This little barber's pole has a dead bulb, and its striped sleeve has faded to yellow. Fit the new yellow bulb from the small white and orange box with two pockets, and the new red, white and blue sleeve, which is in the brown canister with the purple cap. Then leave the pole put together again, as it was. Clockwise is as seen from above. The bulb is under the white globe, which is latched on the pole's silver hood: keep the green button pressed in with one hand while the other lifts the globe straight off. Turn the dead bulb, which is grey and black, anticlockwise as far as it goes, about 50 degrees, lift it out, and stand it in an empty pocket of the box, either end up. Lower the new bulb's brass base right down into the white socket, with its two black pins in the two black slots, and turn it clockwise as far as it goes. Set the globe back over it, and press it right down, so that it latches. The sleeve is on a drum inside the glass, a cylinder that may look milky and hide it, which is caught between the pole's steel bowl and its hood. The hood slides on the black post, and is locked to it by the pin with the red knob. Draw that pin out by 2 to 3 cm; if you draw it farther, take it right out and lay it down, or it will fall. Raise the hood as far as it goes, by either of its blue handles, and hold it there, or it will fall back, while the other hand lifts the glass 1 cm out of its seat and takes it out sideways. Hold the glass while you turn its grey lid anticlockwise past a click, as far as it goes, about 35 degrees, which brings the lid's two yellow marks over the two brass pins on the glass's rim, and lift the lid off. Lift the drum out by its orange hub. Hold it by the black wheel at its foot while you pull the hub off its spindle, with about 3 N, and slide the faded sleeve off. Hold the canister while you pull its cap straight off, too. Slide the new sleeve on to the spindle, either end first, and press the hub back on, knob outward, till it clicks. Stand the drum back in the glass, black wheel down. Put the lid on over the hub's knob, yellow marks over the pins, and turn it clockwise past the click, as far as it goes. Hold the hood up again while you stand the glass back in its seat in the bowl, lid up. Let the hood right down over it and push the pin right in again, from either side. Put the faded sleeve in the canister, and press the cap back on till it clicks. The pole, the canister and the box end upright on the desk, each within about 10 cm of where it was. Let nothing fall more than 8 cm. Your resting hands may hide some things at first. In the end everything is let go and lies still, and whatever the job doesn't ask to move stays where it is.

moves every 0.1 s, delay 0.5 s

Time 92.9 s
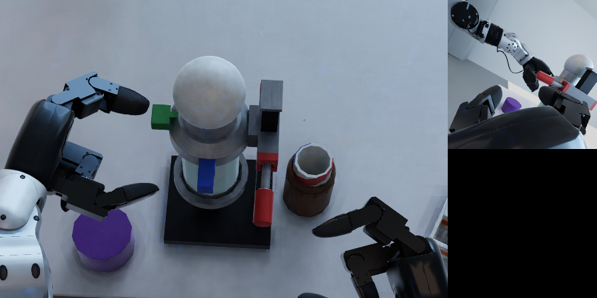C563 R520681318403476510519458589051e554668263 L484676346596526512487501599072e466666276

R472486515493497504506
R485493509498498501506
R494498503499499500505
R498502500499500499505
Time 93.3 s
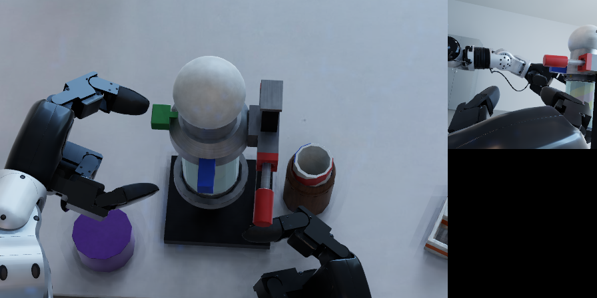C563 R505683320411457514518495598056e547670263 L484676346596526512487501599072e466666276

R498501500500500499505
R498500499500499500505
R498500499500499500505
R499500499500499500505
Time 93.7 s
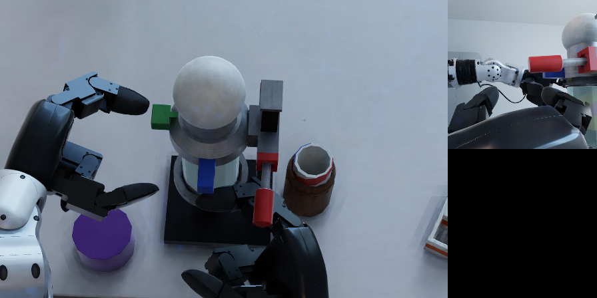C563 R498679325412454514515501599058e545670266 L484676346596526512487501599072e466666276

R499500500500500499505
hold
hold
hold
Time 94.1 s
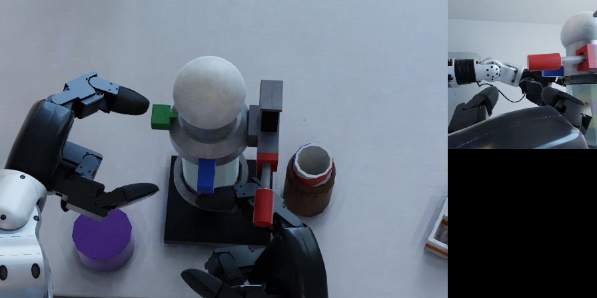C563 R498679325412454515516502599058e544670266 L484676346596526512487501599072e466666276

hold
hold
hold
hold
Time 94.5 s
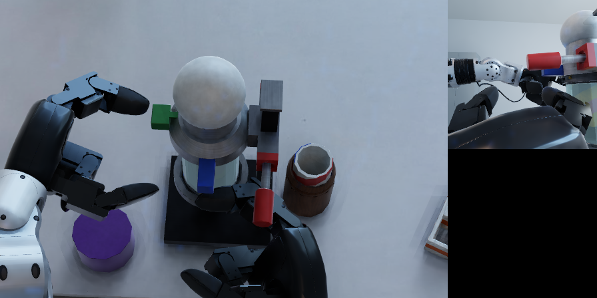C563 R498680325412455515516502599058e544670266 L484676346596526512487501599072e466666276

R499495499
R498489499501499500500
R497485498
R499486499
R500485499
R500481499
R499477499503500503500
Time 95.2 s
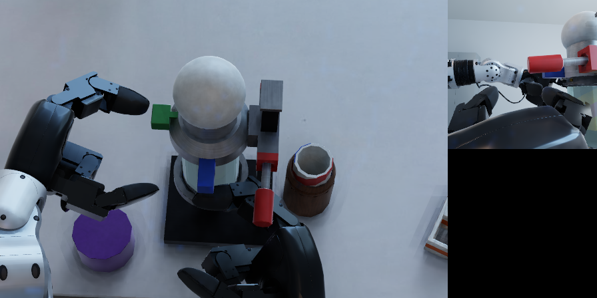C563 R497677325412454514515501599058e545670266 L484676346596526512487501599072e466666276

R500477500502500503500
R501477500502500503500
R501477500502500503500
R500482500502500503500
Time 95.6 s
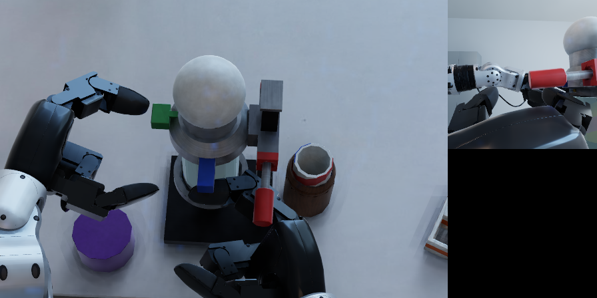C563 R497674324411457515515503599059e548669265 L484676346596526512487501599072e466666276

R500487500502500503500
R500490500503500503500
R501491501503500503500
R501491501503500503500
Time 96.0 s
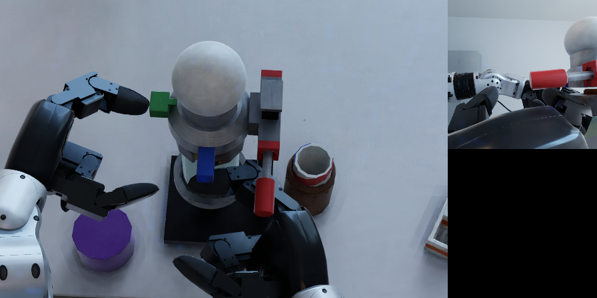C563 R497669324411457515515503599059e550668265 L484676346596526512487501599072e466666276

R502492501503500503500
R502492501502500503500
R501494501
R501496501
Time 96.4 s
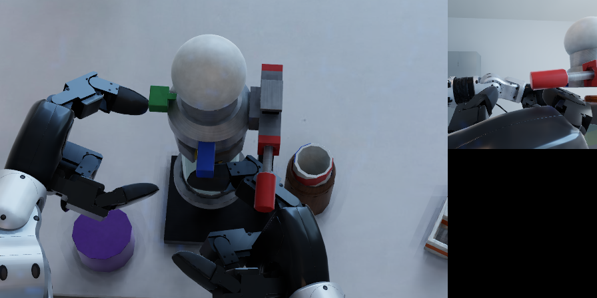C563 R497668324411457515515503599059e551668265 L484676346596526512487501599072e466666276

hold
hold
hold
hold
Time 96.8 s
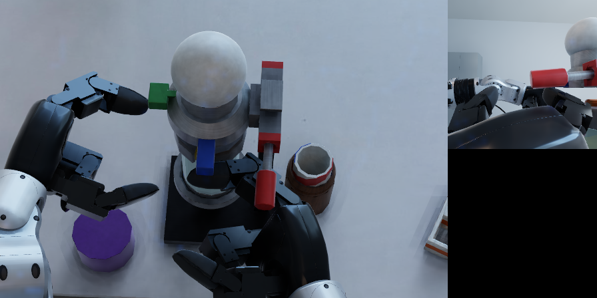C563 R497666324412455514514502599059e551668265 L484676346596526512487501599072e466666276

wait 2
Re500500500 Le497500500
L507502501499500499500
Re500500500 L509502501e499500500
L514504502
Re500500500 L510502502e500499501
L513503502
Re500500500 L510501502e501499502
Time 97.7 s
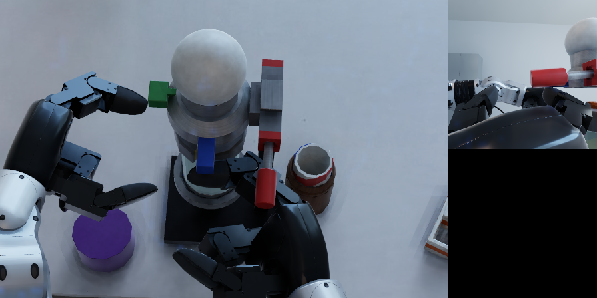C563 R497666324412455513514502599059e551668265 L484677346596526513487501599072e466666276

L514502503
Re500500500 L511501502e500499502
Re500500500 L507500502e497499502
L511501502
